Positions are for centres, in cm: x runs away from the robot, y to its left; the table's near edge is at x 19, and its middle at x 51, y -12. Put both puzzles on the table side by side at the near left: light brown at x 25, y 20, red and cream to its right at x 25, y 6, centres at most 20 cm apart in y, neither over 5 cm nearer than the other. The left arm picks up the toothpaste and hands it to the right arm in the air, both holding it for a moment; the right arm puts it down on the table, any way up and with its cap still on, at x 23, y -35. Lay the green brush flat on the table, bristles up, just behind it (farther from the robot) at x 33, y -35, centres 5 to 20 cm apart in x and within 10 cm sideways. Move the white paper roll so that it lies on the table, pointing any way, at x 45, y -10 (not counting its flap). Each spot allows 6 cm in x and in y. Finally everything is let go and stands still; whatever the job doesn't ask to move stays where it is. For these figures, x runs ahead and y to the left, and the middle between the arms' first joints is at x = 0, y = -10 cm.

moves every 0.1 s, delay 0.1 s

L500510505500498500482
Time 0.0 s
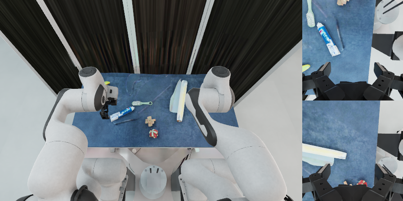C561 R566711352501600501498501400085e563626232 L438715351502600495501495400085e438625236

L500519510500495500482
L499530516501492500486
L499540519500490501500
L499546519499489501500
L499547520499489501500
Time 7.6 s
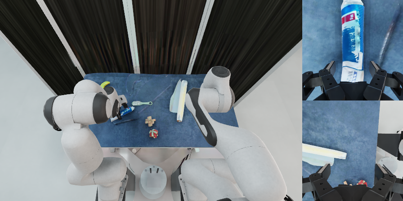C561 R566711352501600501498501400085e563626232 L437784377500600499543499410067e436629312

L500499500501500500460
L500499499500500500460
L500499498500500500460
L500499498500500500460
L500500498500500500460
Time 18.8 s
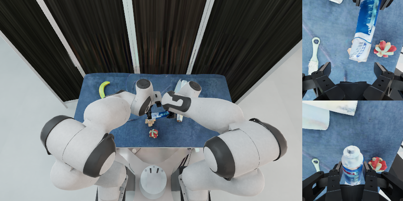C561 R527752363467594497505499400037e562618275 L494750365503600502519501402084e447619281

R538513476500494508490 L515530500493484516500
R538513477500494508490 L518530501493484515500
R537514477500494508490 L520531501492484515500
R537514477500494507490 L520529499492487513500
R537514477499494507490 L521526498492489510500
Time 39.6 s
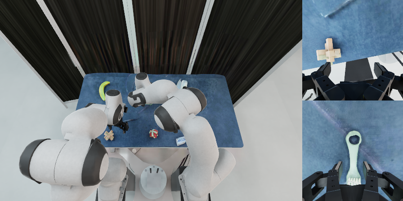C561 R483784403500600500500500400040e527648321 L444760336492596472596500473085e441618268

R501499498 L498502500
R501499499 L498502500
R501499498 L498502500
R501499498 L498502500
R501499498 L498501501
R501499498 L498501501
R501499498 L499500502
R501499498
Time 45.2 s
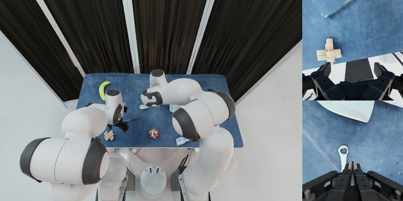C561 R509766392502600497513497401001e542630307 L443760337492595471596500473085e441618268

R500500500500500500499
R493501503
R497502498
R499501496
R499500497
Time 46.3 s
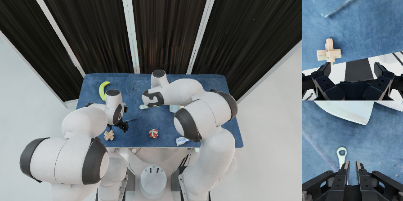C561 R509765391502600498514497401018e543630307 L443760337492595471596500473085e441618269

R470500506500501500533
R473501506500501500524
R477501507500501500515
R478501507500501500506
R482501506
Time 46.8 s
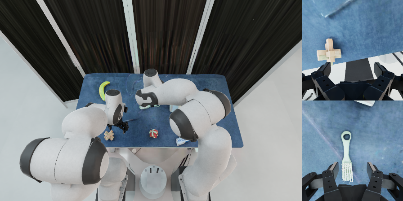C561 R498764392501600498514498401055e540632308 L443760337492595471596500473085e441618269

R484501505
R486501504
R487500503
R488500503501501500500
R488500503
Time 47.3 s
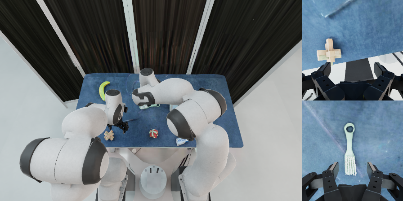C561 R492764394501600498514498401055e537633309 L443760337492595471596500473085e441618269

R489500503
R489500503
R492500502
R495501501
R497501501
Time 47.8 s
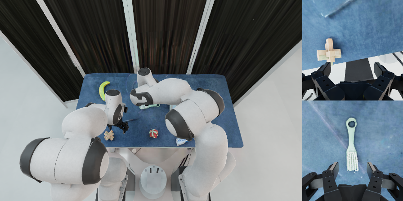C561 R489764395501600499513499401055e536634310 L443760336492595471596500473085e441618269

hold
hold
hold
hold
hold
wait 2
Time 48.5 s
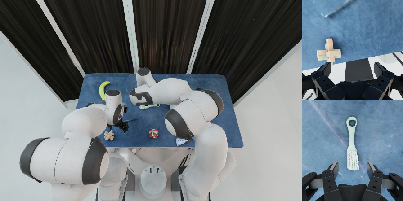C561 R488764395501600499513499401055e536635310 L443760336492595471596500473085e441618269

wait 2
R501509500
R501517500
R501527501
R500533502
R498527504
R497526505
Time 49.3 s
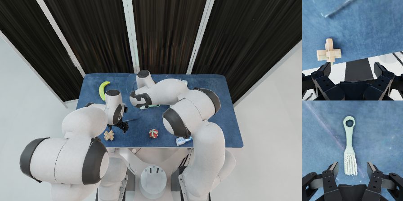C561 R489771393502600497513497401055e534637313 L443760336492595471596500473085e441618269

R497522505502500503500
R496519505502500503500
R496516505502500503500
R496514505502500503500
R496512504502500503500
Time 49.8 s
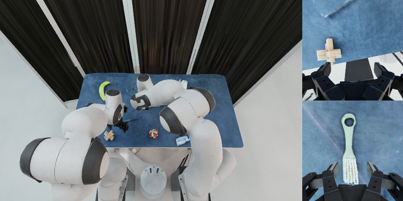C561 R490779394503600497513497401055e532641316 L443760336492595471596500473085e441618269

R496511504502500503500
R496511504502500503500
R496511504502500503500
R496510504502500503500
R496507504502500503500
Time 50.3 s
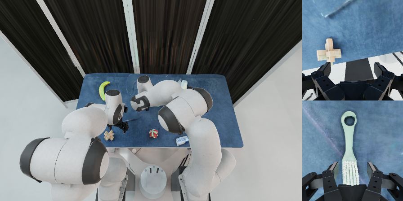C561 R490783394503600498513497401055e530643318 L443760336492595471596500473085e441618269

R496504504501500503500
R496502504501500504500
R496501503502500504500
R497501502501500503500
hold
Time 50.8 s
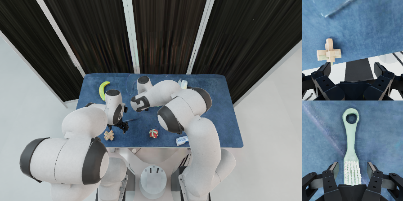C561 R489784395502600499513499401055e530644319 L443760336492595471596500473085e441618269

hold
hold
hold
hold
hold
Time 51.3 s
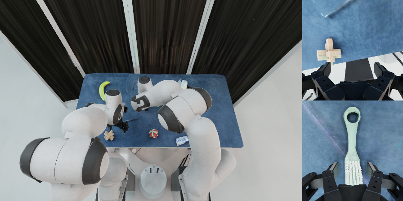C561 R488784395500600499513499401055e530644319 L443760336492595471596500473085e441618269

hold
hold
hold
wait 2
R500498500500500500460
R500498500500500500460
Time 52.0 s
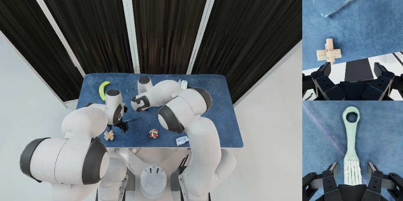C561 R488784395500600499513499401054e530644319 L443760336492595471596500473085e441618269

R500498500500500500460
R500498500500500500460
R500498500500500500467
R500499500500500500470
R500499500500500500470
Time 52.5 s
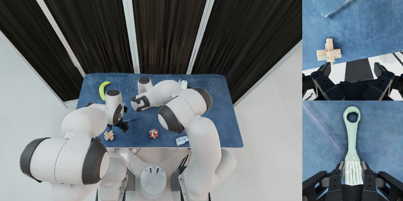C561 R488784395500600499514499401030e531644319 L443760336492595471596500473085e441618269

R500499500500500500470
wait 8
R502486499
R503472498
R511461493
R520455488
R523461486
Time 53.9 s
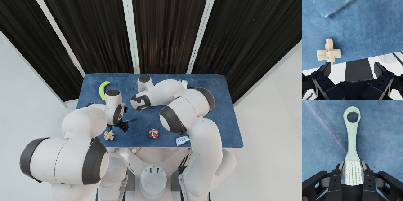C561 R488778395499600500514500401030e533640316 L443760336492595471596500473085e441618269

R531468482
R536475479
R541481476
R543484474
R544487474
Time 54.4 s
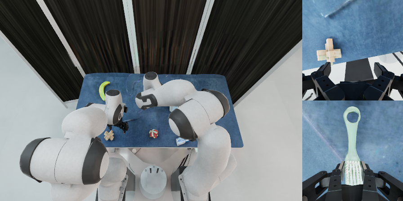C561 R498767390499600500513500401030e540631308 L443760336492595471596500473085e441618269

R544489474
R544492475
R544494476
R543496477
R543497477
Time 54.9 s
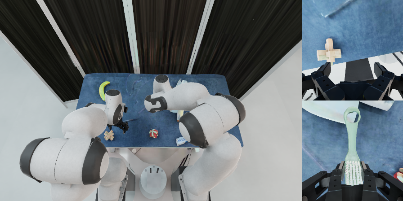C561 R512765381500600497513497401030e547626301 L443760336492595471596500473085e441618269

R543497478 L512500502
R543497479 L524501503
R543496479 L537502504
R543496479 L546503506
R543496479 L551503508
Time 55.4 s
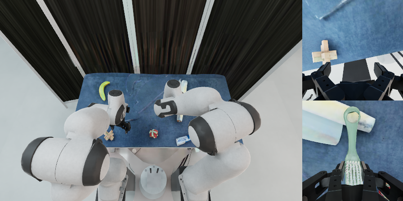C561 R529765372499600497512497401030e554622293 L448760336492596472596499472085e442618269

R543497480 L553504509
R543498480 L553504510
R543499480 L553505510
R543500480 L553505509
R543502480 L554506509
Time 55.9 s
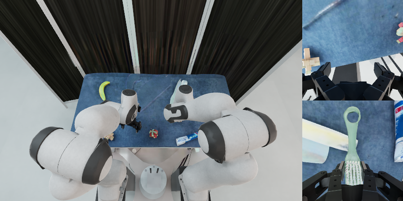C561 R544765363499600497512497401030e560619286 L465761338492596473596500471085e445618273

R542505481 L554506509
R541507481 L555506508
R539514483 L555506508498498500500
R536519484 L554506508498498500500
R526516490 L541505507498497500500
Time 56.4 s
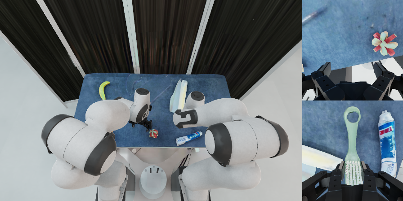C561 R558768355499600498512498401030e565619282 L482762340492596473596500470085e448619281

R517521496 L538505506498497500500
R511525501 L534505506498497501500
R508528503 L534504505499497501500
R507526504 L529504504
R504524505 L526504504
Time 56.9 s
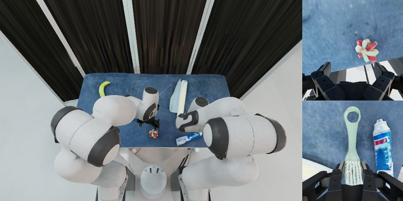C561 R563774352499600499513500401030e564619286 L494763342493596472596499471085e450620287

R501521506 L522504504
R500519508 L519503504
R500518509 L518503504
R501517509 L517503504
R502517509 L517503504
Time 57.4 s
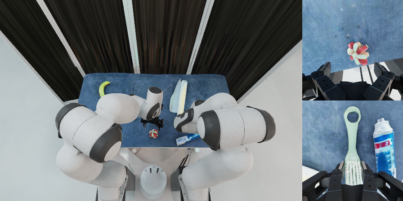C561 R563780350499600499513499401030e561621293 L499763342494596472596498472085e451621290

R503516509 L517503504
R503514510 L514503504
R503511510 L511503503
R503509510 L508502503
R503507510 L506502503
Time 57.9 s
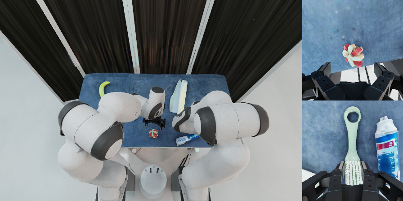C561 R563783351499600499513499401030e560623298 L502763342494596472596498472085e452622292

R502506509 L505502503
R502505508500500499525 L505502502
R501504505500500499525 L503501501
R501503502500500500525
R500501500500500500518
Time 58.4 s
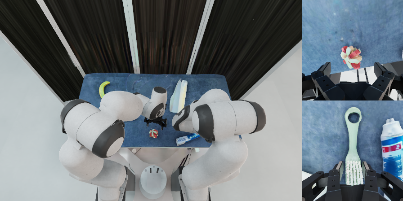C561 R564784353500600499513499401042e559624300 L504764343493596472596500473085e453622294

R500500499500500500509 L497499500
L497498499
L498498499
L499498499
hold
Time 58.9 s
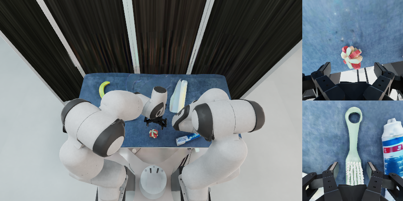C561 R564785353500600499513499401055e559624301 L504764343492596472596500473085e453623294

hold
hold
hold
hold
hold
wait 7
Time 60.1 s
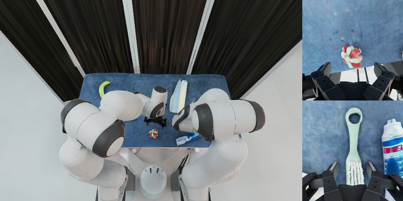C561 R564784353500600499513499401055e559624301 L504764343492596472596500473085e453622294

hold
hold
hold
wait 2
R500488501 L498512495
R500475502 L497522492
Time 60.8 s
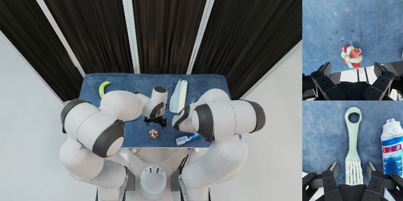C561 R564784353500600499514499401055e559624301 L504764343492596472596500473085e453622294

R498463507 L497531490
R495455512 L498536492
R495453515499503502500 L500537494
R495460520499495502500 L501540494
R497469523499488501500 L502542494
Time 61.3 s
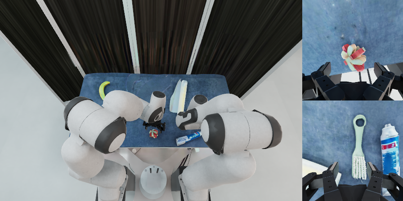C561 R564772357501600500515500401055e564620288 L501772339491595471596500472085e454624298

R498479526499481500515 L503533496
R499486527498478499515 L504523499
R500493521497483499512 L505514502
R501496520497485499500 L505509504
R501500520497486499500 L506507505
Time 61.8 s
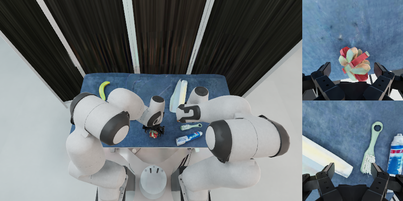C561 R562764365500600502533502406070e566619283 L501779336491595470596500471085e456627303

R501502520497487499500 L506507505
R501503519496489500500 L505506503
R500504515496492500500 L503505502
R500505514496494500500 L502503501
R499505513497494500500 L501501502
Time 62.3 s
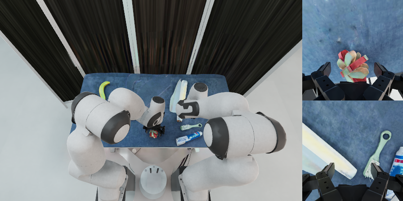C561 R562763370501600502548502412070e565619285 L502781337492596472596500473085e456627305

R499505513497494501500 L501500502
R498505514497494501500 L501499502
R498504513497495501500 L501499501
R498504511496497501500
R498505508496498501500
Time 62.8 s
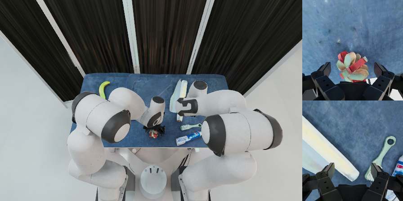C561 R562763374501600502555501416070e564620288 L502781338492596472596500473085e456628305

R498505506497499501500
R498505504497500501500
R498505504497500501500
R498504504497500501500
R498504504
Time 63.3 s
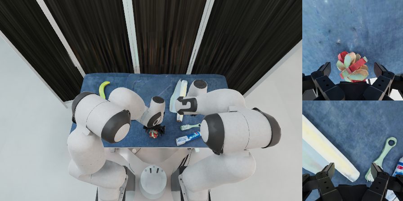C561 R562763374500600501555501417070e563620289 L502781338492596472596500473085e456628305

R498503503
R498502502
hold
hold
hold
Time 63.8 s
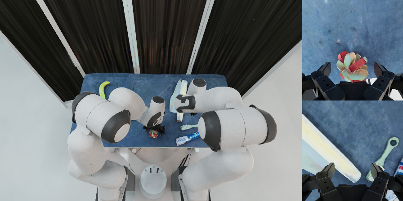C561 R562764375500600499556499417070e562621292 L502781338492596472596500473085e456628305

R501498499
R501498499
R501499499
R501498499
R501498499
R501499499
R501499499
R501499499 L500499500499500500460
R501499499 L500499500500500500460
R501499499 L501500501500500500460
R501499499 L501500501500500500460
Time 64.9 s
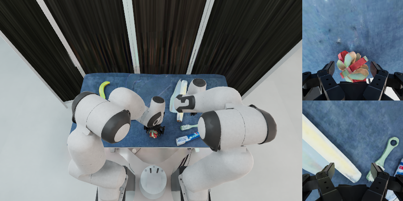C561 R562764376500600499556499417070e562621292 L502781337492595471596500473066e456628305

L501500501500500500460
L500500500500500500460
R500500498 L500500500500500500460
R500500498 L500500500500500500460
hold
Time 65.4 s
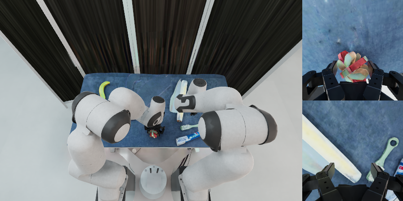C561 R562764376500600499555499417070e562621292 L502781338492596472596500473059e456628305

hold
hold
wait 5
L496488500
L491476499
L479471499
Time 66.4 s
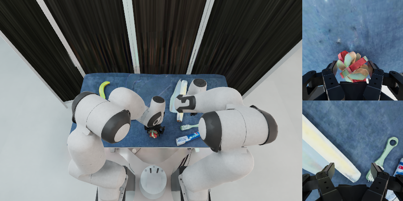C561 R562764375500600499555499417070e562621291 L502781337491595471596500473059e456627304

L468468498
R499500508500495500500 L457473496
R499500516500490500500 L449479493
R498500529500483500500 L445485491
R497501540500478500500 L444489490
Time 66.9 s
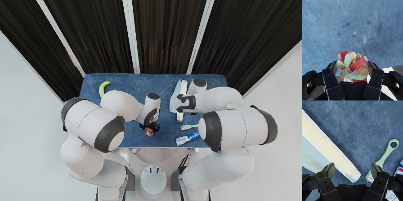C561 R562763376500600500561500421070e562621292 L492773338491595470596501473059e452623296

R497504547499475499500 L445492490
R497508551499474499500 L446494490
R497510552499473498500 L448497491
R496511552498474498500 L449499492502501498490
R497511539498481499500 L462499494502501498490
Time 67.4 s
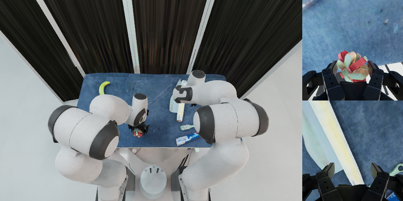C561 R561761390500600501583501444070e559624299 L474772336491595469596501474059e448620290

R497511537498483499500 L466504495503502498490
R497510534499484500500 L470507497504502498490
R497509532499485500500 L471509497504502498490
R497508527499488500500 L476508497504502498490
R497508523499491500500 L482510498503502499490
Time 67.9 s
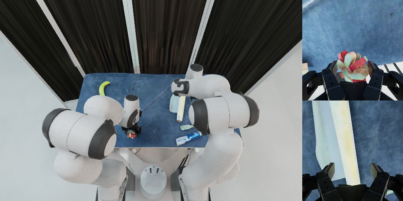C561 R560762401500600501594500465070e558627307 L464774335491595469597500474059e446620289

R497508519499493500500 L488512499503502499490
R497508517499494500500 L492513499503502499490
R497508515499495500500 L494515499502501498490
R497508515499496500500 L494515499
R496508514499496500500 L493515499
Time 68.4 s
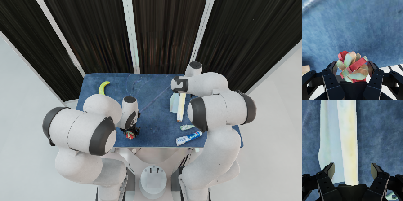C561 R560762405501600501596500473070e557629310 L462777335491595470596500473059e445620291

R496507514499496500500 L493515500
R497507512499497500500 L494512501
R497507511 L494508501
R498507509 L495505501
R498507508 L495503502
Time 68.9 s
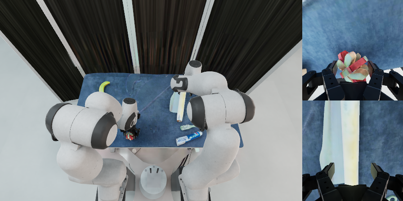C561 R560762407501600501597500477070e557630311 L461780334491595469596500472059e445622295

R497507507 L495503502503499499490
R497507507 L495503502503499499526
R497507506 L495503501502500500526
R498505505 L496502499501500500526
R500503503 L498501498501500500518
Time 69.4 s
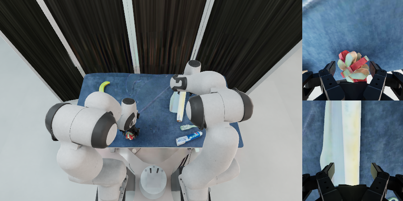C561 R559763408501600500597499477070e557631313 L461781335492595471596500473071e445622295

L499501498501500500509
hold
R500498499
R500498498
R499498498
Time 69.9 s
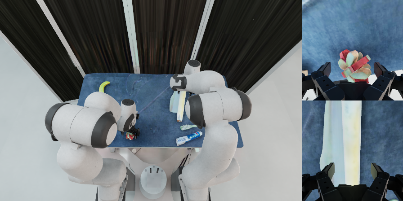C561 R559764409501600500597499477070e556632314 L460782334492596472596500473085e445622295

R499498498
R499498498
R499498498
R500498498
R500498498
R500498498
R500499498
R500499498
R500500498
R500500498
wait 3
